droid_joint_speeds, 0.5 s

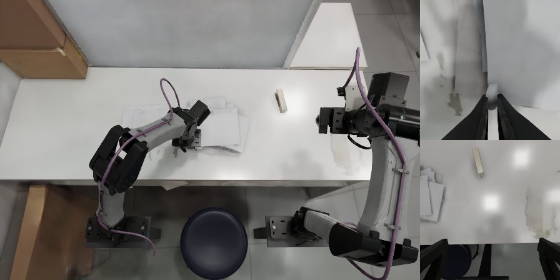R joints -14 75 90 -79 -6 -11, 276 -356 310, 44 0 -90, -2 -100 -2, 90. L joints -38 119 79 -48 -3 -38, 306 79 30, 6 1 -100, -1 -100 -1, 9. Camera -28 8 952, 36 -2 -93, -1 -100 1

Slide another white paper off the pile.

[0.00, 0.00, 0.00, 0.00, 0.00, 0.00, 0.00, 0.01, 0.01, 0.01, -0.01, 0.01, 0.00, 1.00]
